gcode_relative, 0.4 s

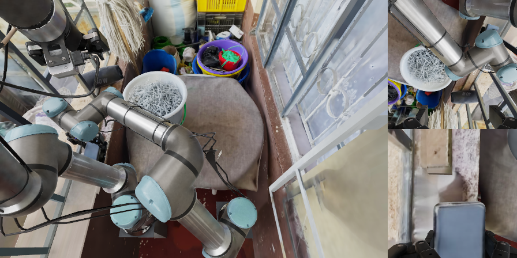R 292 438 203, 0 -1 -100, 3 -100 1, 71. L 275 237 718, 47 16 -87, -34 94 0, 87. Camera -135 -47 1064, 52 1 -86, 1 -100 -1

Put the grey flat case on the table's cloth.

T1 G91 G1 X7.1 Y-4.0 Z8.3 A0.0 B0.0 C-2.8 S31.0
T2 G91 G1 X0.0 Y0.0 Z0.0 A0.0 B0.0 C0.0 S87.3
